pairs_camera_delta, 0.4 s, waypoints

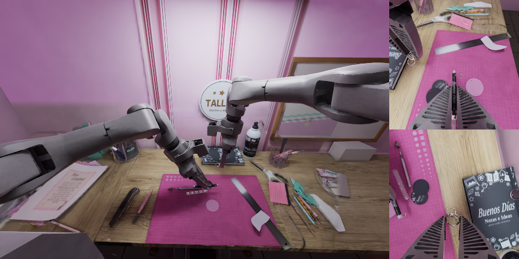R 134 159 756, -8 84 53, 25 -50 83, 33. L 46 224 649, 50 72 48, 10 50 -86, 7. Base. Camera 584, 0 -86 -51

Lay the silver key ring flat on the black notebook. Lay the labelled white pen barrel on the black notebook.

R: position x=+43 y=-31 z=+43 rotation rx=+3.1 ry=+17.5 rz=+16.1 grip=-3 | L: position x=+24 y=-64 z=+107 rotation rx=-0.1 ry=-15.5 rz=-9.6 grip=-4 | base forward=+0 left=+0 turn_left=+0.0
